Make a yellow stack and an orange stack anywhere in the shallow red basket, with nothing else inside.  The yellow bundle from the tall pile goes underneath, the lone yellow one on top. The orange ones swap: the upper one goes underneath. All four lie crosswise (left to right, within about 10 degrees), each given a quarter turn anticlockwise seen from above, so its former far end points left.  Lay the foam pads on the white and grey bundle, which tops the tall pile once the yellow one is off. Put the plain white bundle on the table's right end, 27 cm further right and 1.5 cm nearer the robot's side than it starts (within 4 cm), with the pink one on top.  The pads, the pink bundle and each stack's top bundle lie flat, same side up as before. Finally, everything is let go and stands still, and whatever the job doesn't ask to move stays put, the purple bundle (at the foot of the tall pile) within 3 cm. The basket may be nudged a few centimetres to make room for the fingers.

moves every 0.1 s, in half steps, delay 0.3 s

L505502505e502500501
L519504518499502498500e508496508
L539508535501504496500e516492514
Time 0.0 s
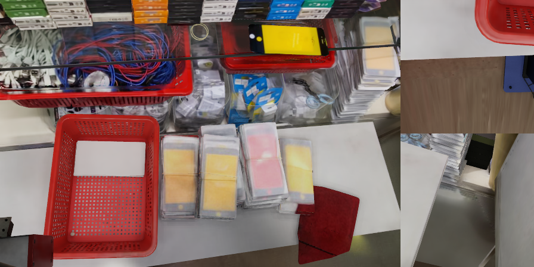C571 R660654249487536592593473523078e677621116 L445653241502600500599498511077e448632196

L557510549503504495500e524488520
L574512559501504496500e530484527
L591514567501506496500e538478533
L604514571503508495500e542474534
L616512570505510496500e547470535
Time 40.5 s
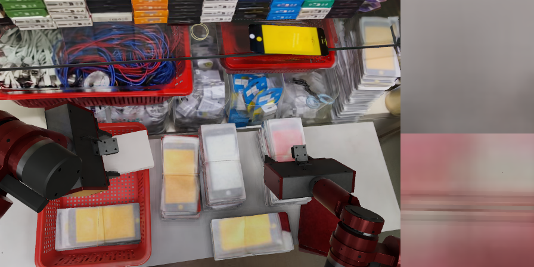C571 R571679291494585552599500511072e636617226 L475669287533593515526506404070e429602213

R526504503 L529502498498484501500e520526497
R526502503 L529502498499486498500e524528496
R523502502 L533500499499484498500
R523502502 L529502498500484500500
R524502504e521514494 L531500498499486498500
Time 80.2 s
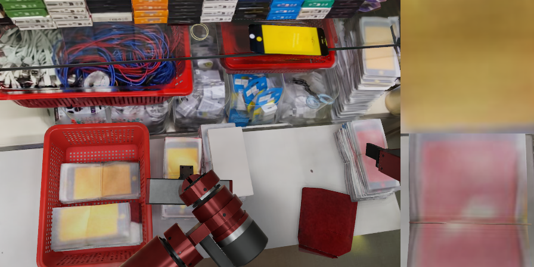C571 R626665297493585552599500512079e686621226 L514681270500599510600500500072e474620210

L500488500
L502498499
L500500500
hold
hold
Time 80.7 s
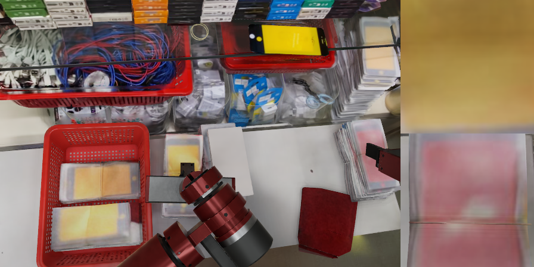C571 R626665297493585552599500512079e686621226 L514676270500599510600500500072e474619211

L496488501500496500490
L492478502500490500490
L491478505499484498490
L487478506499482498490
L483480507500478500490
L481484507500472500490
L479490508500470500490
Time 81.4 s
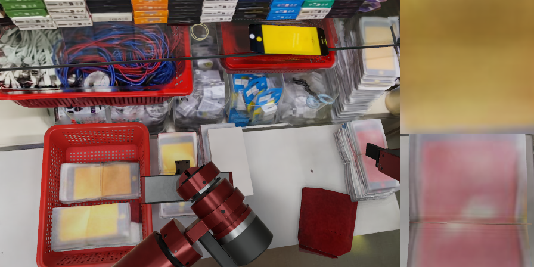C571 R626665297493585552599500512079e686621226 L512673271500600510600500508072e474618211

L477492508500470500490
L475496507500468500490
L475498507502468499490
L475500507500468500490
L475500507500468500490
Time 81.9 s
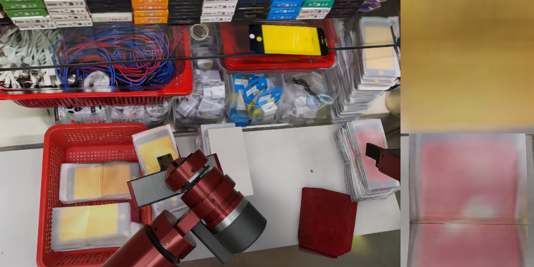C571 R626665297493585552599500512079e686621226 L506669273497600509593500537072e474617212

L477498506500468500490
L477500506500468500490
L475500509500468500490
L475500507500466500490
L475498507500466500490
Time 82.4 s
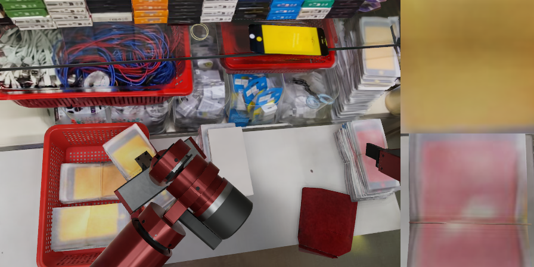C571 R626665297493585552599500512079e686621226 L499669275494600508576500565072e473617212

L475500507500468500490
L475500509500468500490
L477500508500468500490
L475498507500468500490
L475498507500468500490
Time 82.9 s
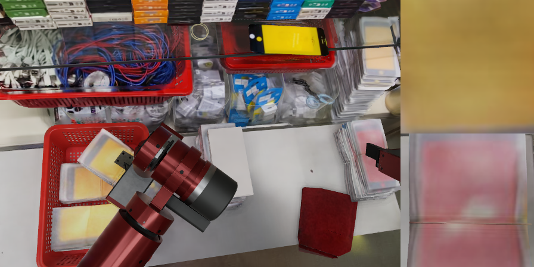C571 R626665297493585552599500512079e686621226 L491669277491599505551500586072e473616213

L475498507500468500490
L475500507500468500490
L475500509500468500490
L475500509500468500490
L477508506500470500490
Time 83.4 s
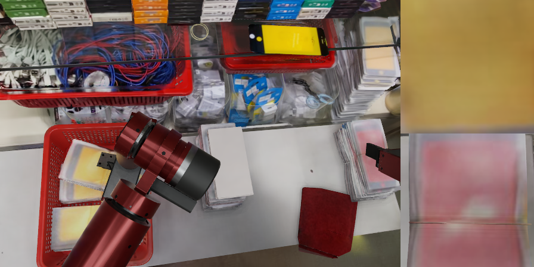C571 R626665297493585552599500512079e686621226 L484669278490600502521500598072e473613214

L479514506500474500490
L485518504500482500490
L490522503500490500490
L494526500
L498526499
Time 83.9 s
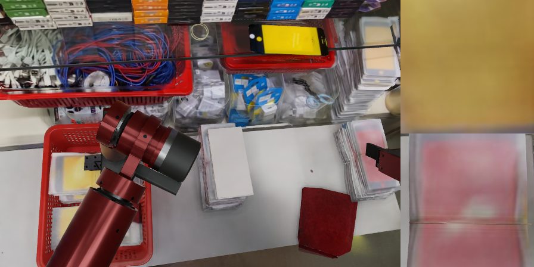C571 R626665297493585552599500512079e686621226 L479671280490600499494500600072e472611216

L499516498
L499514498
L500518500
L500516500
L498516501
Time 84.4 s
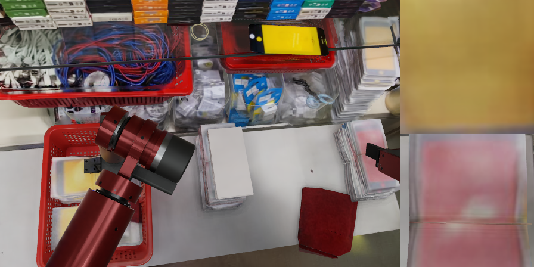C571 R626665297493585552599500512079e686621226 L478677280490600499491500600073e471611215

L498516501
L499514498
L499510498
L500510500
L500510500
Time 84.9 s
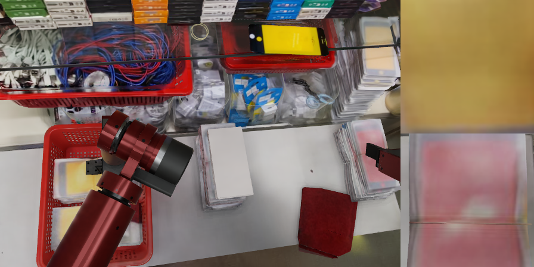C571 R626665297493585552599500512079e686621226 L478681281490600499490500600073e471611215

L500508500
L500504500
hold
L500490500500500500514
L500480500500500500506
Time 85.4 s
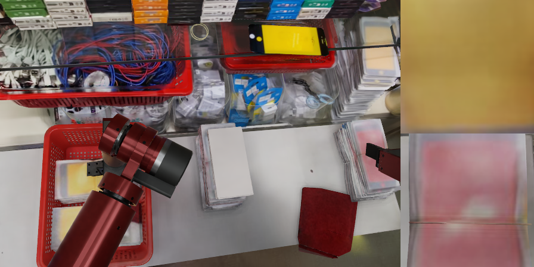C571 R626665297493585552599500512079e686621226 L477684281490600499490500600073e471612215

L501478502
L501478502
L500486500
hold
hold
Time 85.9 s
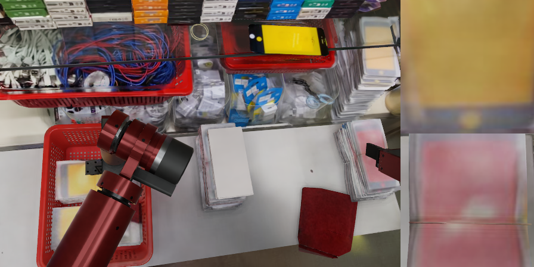C571 R626665297493585552599500512079e686621226 L477680280490600499490500600080e471611215

hold
L500490500
L500480500
L501476502
L501476502
L502476501
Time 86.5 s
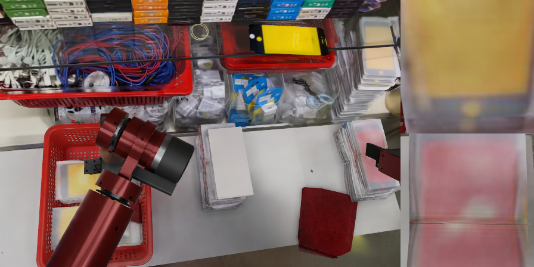C571 R626665297493585552599500512079e686621226 L477677280490600499490500600080e471611215

L502476501
L501476502
L501476502
L500476500
L500474500
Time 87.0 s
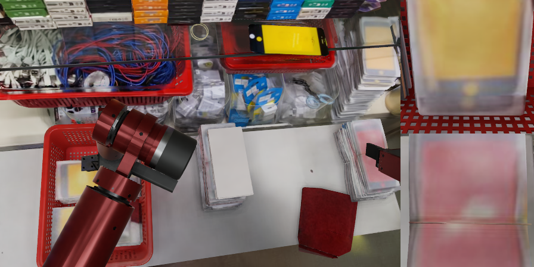C571 R626665297493585552599500512079e686621226 L477671280490599499490500600079e471610216

L502476501
L502476501
L501474502
L501474502
L501476502
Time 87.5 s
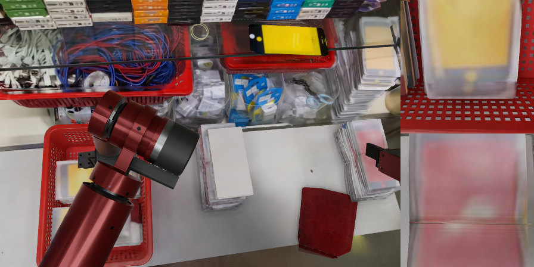C571 R626665297493585552599500512079e686621226 L477664280490599499490500600079e472608217

L502476501
L502486501
hold
hold
hold
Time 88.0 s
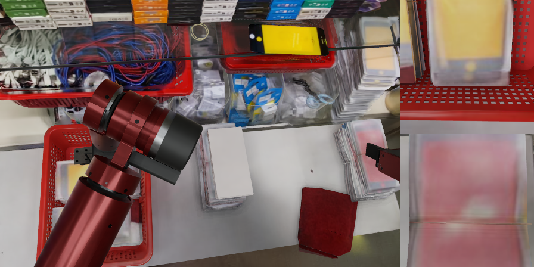C571 R626665297493585552599500512079e686621226 L477658280490600499490500600079e472606218

hold
hold
hold
hold
hold
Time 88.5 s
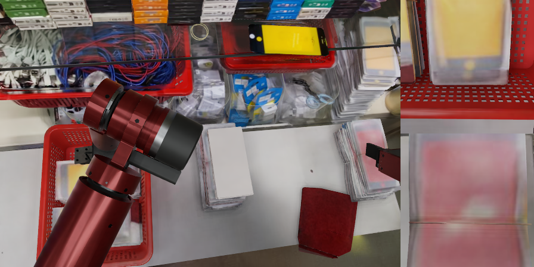C571 R626665297493585552599500512079e686621226 L478658281490600499490500600079e472606218

hold
hold
hold
hold
hold
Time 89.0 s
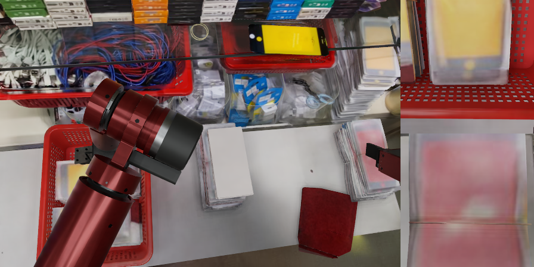C571 R626665297493585552599500512079e686621226 L478658281490600499490500600079e472606218

done
